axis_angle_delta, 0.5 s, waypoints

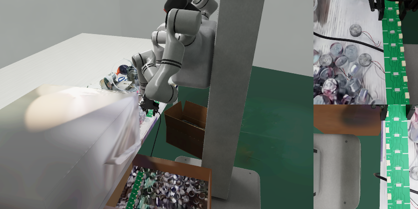R 167 -39 63, 0 0 -100, 100 5 0, 30. L 159 121 60, 1 -31 -95, -100 -5 0, 30. Camera -219 1145 721, 28 -83 -49, -95 -32 0

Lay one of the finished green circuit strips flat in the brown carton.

right position: 0.0 0.0 0.0; rotation: 0.03 0.08 1.00 0.5; gripper: 4.2
left position: 0.0 0.0 0.0; rotation: 0.80 0.59 0.13 0.1; gripper: 0.0
